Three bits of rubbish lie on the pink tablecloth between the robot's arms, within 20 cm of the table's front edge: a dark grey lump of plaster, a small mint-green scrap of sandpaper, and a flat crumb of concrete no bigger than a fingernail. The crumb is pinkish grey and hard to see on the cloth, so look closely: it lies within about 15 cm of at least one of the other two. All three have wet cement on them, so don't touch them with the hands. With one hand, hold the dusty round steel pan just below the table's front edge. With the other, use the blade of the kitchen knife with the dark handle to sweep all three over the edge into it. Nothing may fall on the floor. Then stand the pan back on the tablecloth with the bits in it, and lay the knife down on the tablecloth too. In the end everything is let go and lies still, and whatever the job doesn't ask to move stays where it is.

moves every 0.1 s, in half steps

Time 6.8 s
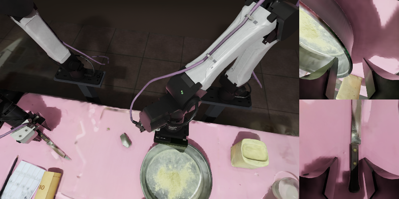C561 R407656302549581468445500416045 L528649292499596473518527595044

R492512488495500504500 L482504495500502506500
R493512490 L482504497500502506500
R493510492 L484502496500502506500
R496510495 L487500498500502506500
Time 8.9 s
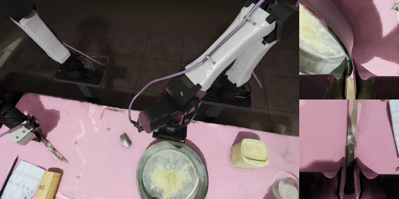C561 R405656299548579463444495417018 L525650292495596474518526595009

R504500505
R502500506
R502500506 L500500500500500500491
R502500506 L500500500500500500491
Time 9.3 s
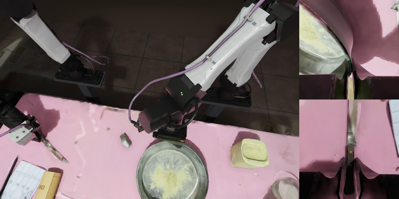C561 R405656299548579463444495417018 L525650292495596474518526595006

R502500506 L500500500500500500494
R502500506 L500500500500500500494
R502500506 L500500500500500500494
R500500506
R500500506
R502500506
R502500506
R502500506
R502500506
R502500506
R502500506
R502500506502500499482 L498472509
R502498506502500499482 L494442516
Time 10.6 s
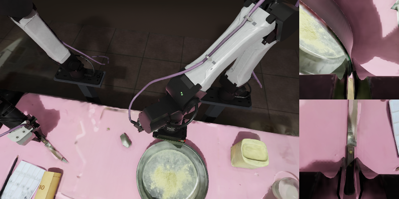C561 R405656299548579463444495417017 L525650292496597475518525595006

R502498506502500499483 L494440516
R504474507 L483430534
R504452507502498501490 L472424546492502507495
R507438508 L467422550488502510495
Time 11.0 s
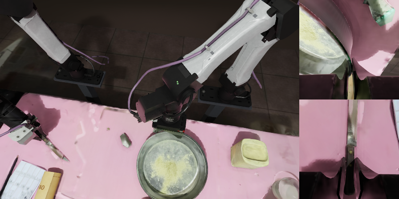C561 R406656301549580465444498417017 L525646301499598480523520595005

R521426508500490506490 L462432553487502512495
R539420503493482511490 L462444555487498512495
R555422509493476512490 L465456563486498510495
R542438506492482509490 L472458538484496509495
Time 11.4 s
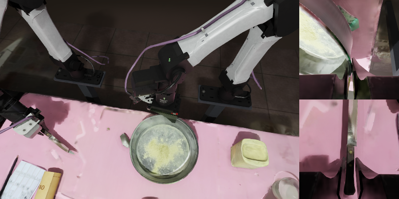C561 R412648303547583470452496412017 L521644314497598481529519594005

R544452514497482509490 L471460536484494511495
R552460522497478511490 L468460541483494511495
R569460527498472513490 L466460552483496511495
R552462520497480509490 L467462537484498511495
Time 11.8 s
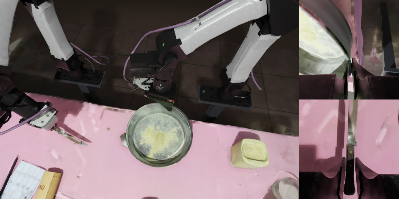C561 R421644307546586477465493407017 L518643325496598481531519593005

R548466519497484509490 L467464535484496509495
R551472522497482511490 L468468539483496507495
R565470529498478513490 L465472557483498505495
R549470519496484507490 L470476540485498507495
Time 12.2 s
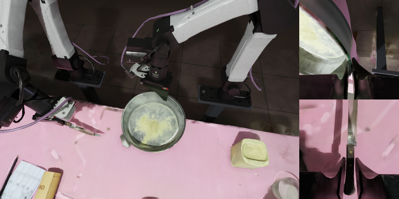C561 R430643311543589483479492403017 L515642336494598481534520592005

R523492506497496503490 L472476538485496507495
R504516499 L473476542485496505495
R502532491496504501490 L465476557485498505495
R502520479490502501490 L471476542485500507495
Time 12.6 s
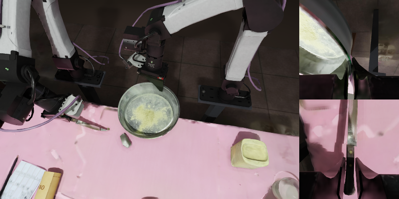C561 R431647316542590489480497402017 L511643346493598481537521591005

R500504466485502500490 L473476542485498507495
R501488462483502499490 L473476543485498505495
R502484466485502498490 L469478557485500505495
R503484470487502498490 L473478543485500507495
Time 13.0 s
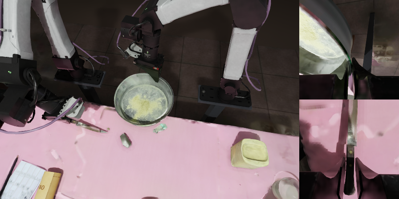C561 R431648314542590487480495402017 L508643357492598481540521589005

R502484472487502498490 L477476540485500507495
R503486474489502497490 L477476542485498505495
R504486478491502498490 L470478555484500503495
R503486482491500498490 L477480540484502503495
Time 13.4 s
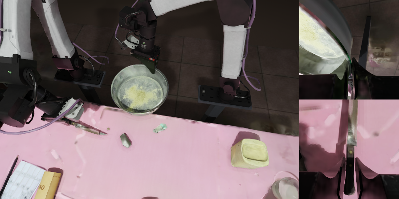C561 R431648313541590485479493402017 L504644368491598481542521588005

R504486486493500498490 L479480542485502505495
R503488489 L481480541484502503495
R503490491 L477482555484502503495
R503492495 L480482539484502503495
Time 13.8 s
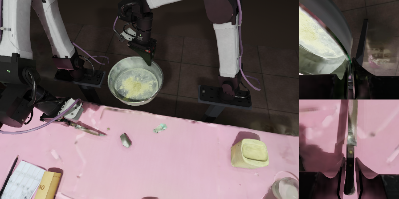C561 R431647311542589483479491403017 L500645379490598481545521587005

R504496499 L486502529485502505495
L489520520482500503495
L486536523482500503495
L482552516485500505495
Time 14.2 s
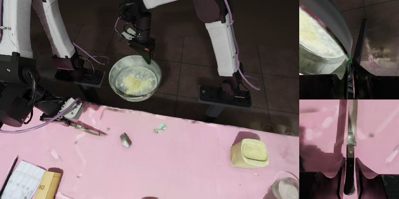C561 R431647311542589482479491403017 L501652385493598479547522586005

L480560508488500510495
L477562499489498512495
L482572489489498512495
L489582484488498508495
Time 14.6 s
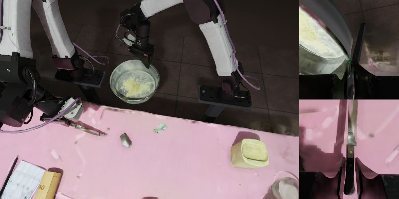C561 R431647311542589482479491403017 L499663388492598480547522586005

L490584482486498508495
L473572466488498508495
L458560450488498510495
L458536450488500510495
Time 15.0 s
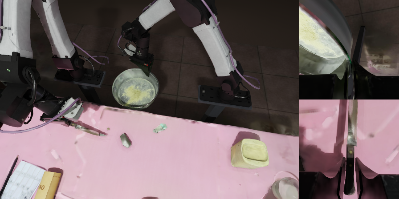C561 R431647311542589482479491403017 L498676386492598480546522586006

L452514437488500510495
L453498435485504507495
L458492435485506505495
L464492442485506505495
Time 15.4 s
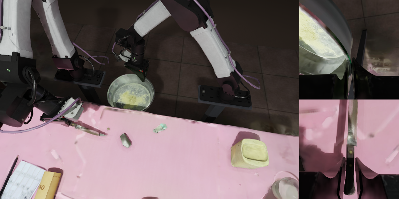C561 R431647311542589482479491403017 L493678380491598481544521587006

L466492448485506505495
L470492455485506505495
L471490459485504505495
L471490461485504505495
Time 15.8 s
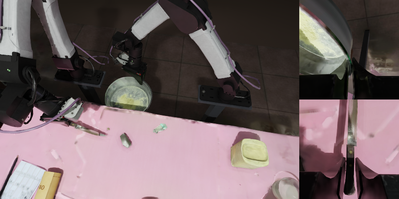C561 R431647311542589482479491403017 L491678376491598481545521587006

L470488461485504505495
L468488464485504507495
L466486464485502507495
L466484469485502507495
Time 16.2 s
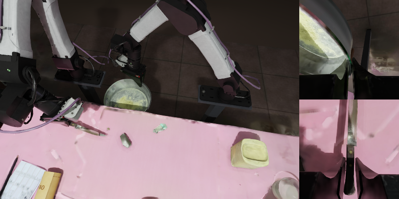C561 R431647311542589482479491403017 L490679373492598481545521587006

L469484474486502508495
L474484476485502507495
L477484478485502507495
L477484478485502507495
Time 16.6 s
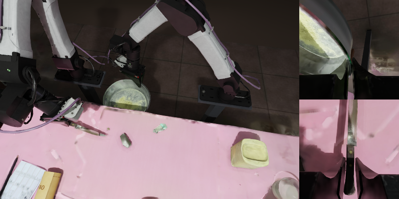C561 R431647311542589482479491403017 L489679373491598481545521586006

L477484478485502507495
L481484479487502506495
L490488480489502503495
L499492484490500501495
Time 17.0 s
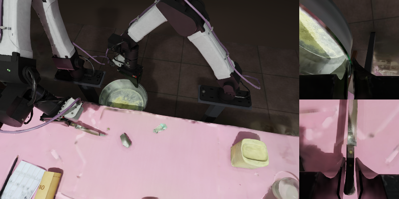C561 R431647311542589482479491403017 L486677371488597478546525585006

L503496489494500500495
L503496495
hold
hold
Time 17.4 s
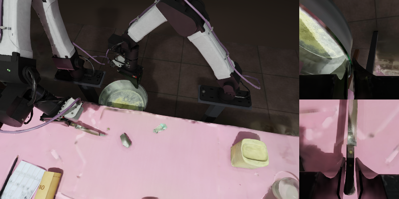C561 R432647311542589482479491403017 L486677370488596475546528584006

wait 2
R501510504
R502522508
R503532516
R505542524
R507544531
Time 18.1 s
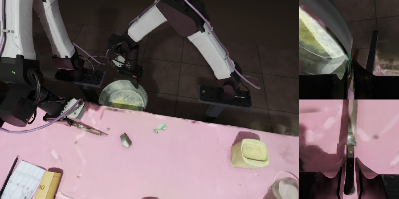C561 R432650313542589483479491403017 L486677370488596475546528584006

R509538529
R510528541
R515522556
R517520570505500503490
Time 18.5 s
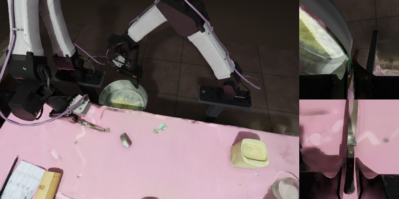C561 R435653318543588480480487403017 L486677370488596475546528584006

R516518573507502504490
R512518574508504506490
R509520579511504507490
R509522585515506508490
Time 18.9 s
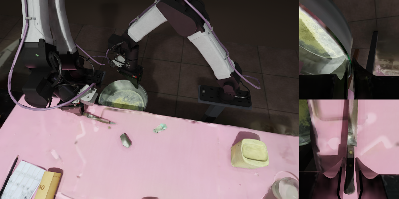C561 R439653325543587477481483403017 L486677370488596475546528584006

R506524590517506509490
R505524593519508509490
R503526593519508509490
R499526588520510511490
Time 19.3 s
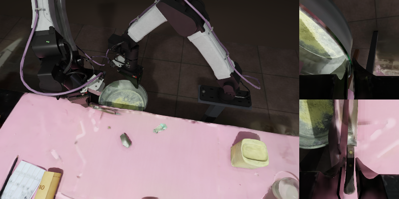C561 R443653335543587477483483403017 L486677370488596475546528584006

R496528583520510511490
R490518570520512511490
R485508561518512511490
R481480541516512512490
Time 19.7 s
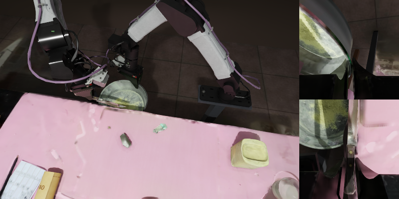C561 R445652343543588479483485403017 L486677370488596475546528584006

R480452525514510512490
R480454510512510511490
R490468480509506510490 L518500499500498500495
R490490461512506511490 L534500496500496500495
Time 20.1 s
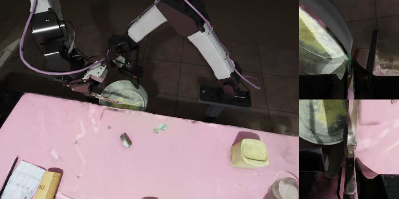C561 R445644342542589481480488403017 L488678369489596474546528584006

R494494445512504511490 L542498494500494500495
R502488418500502506490 L543490498503490503495
R511486398490498503490 L539486505505488509495
R512488394488496502490 L540486509505488511495
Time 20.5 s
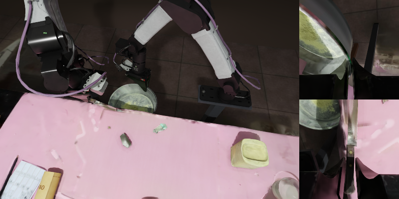C561 R446643335538592487478495403017 L496678366493596472545528585006

R513488392488496502490 L538488509505488511495
R513490392490496501490 L532492509505490509495
R514488393490496501490 L528494508505490509495
R512492394490496501490 L513496509504492507495
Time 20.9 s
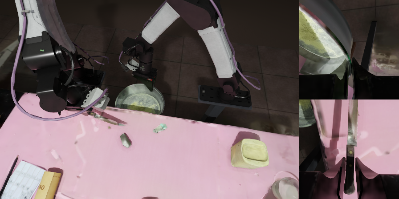C561 R449642318537592487478495403017 L504677366493596472541528587006

R511494398492498500490 L503496510504494507495
R510494401494498502490 L495496512504496505495
R509500405494498502490 L497496509504496505495
R508508416494496502490 L498496509
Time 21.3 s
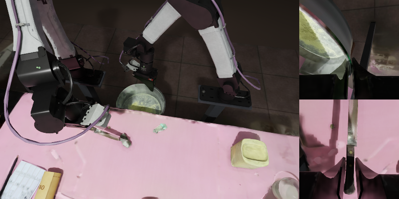C561 R452640304537592485478493403017 L504677366492596473539528588006

R504512430 L498496509
R501514439 L498496507
R497512455 L500496506
R495520468
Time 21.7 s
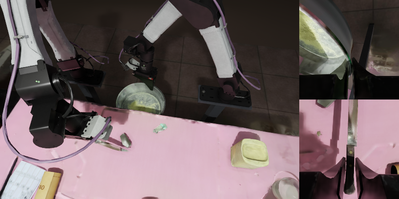C561 R453641296537592484479492403017 L503676367491596474538528588006

R492526481
R491532484
R490536486
R489538491
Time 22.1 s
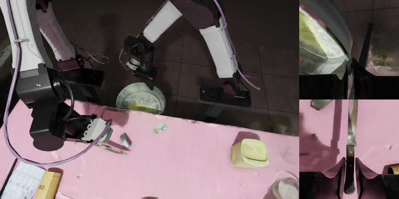C561 R453642294537591483479490403017 L504676367491596474537528588006

R488542495
R487544500
R487540500
R488534502
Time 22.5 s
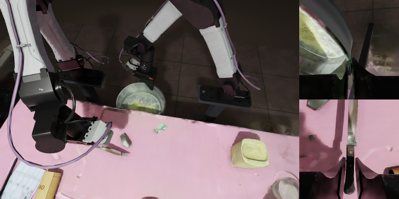C561 R453645293537591482479490403017 L504676367491596474537528588006

R490530501
R489528503
R489528503
R487528506505498503490
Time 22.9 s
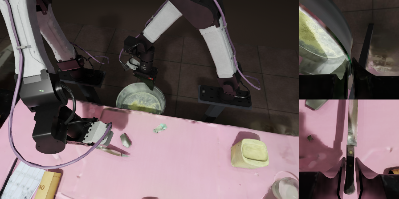C561 R453646293537591483479490403017 L504676367491596474537528588006

R491522505
R494512502
hold
hold
